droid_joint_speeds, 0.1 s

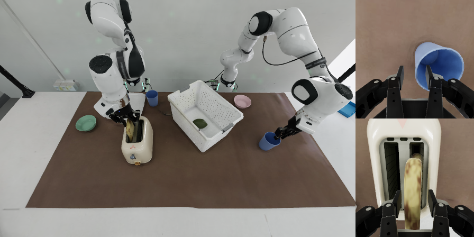R joints 12 9 0 -100 0 109 9, 592 -272 191, 0 1 -100, 7 -100 -1, 44. L joints 13 16 -4 -103 -6 119 7, 618 528 97, 2 -11 -99, 15 -98 11, 40. Camera 992 -38 790, -59 1 -81, 1 100 1

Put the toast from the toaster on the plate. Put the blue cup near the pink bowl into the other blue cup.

[0.00, 0.00, 0.00, 0.00, 0.00, 0.00, 0.02, 0.82, -0.01, 0.01, 0.01, 0.02, 0.01, -0.02, -0.02, 1.00]
